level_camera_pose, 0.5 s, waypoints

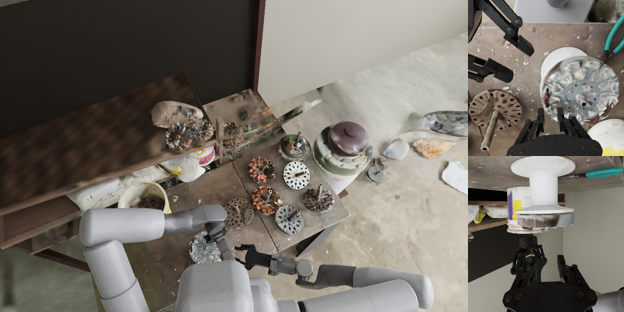R -2 1112 208, -94 24 26, -26 0 -96, 32. L -78 1120 269, 0 100 0, -88 0 -47, 20. Camera 1276, -1 87 50, 100 1 0
R499778302406524526474500404032 L481780317500600500412500453020

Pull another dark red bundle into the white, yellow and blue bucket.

R499778302406524525474500404032 L482787316501600500411500454021
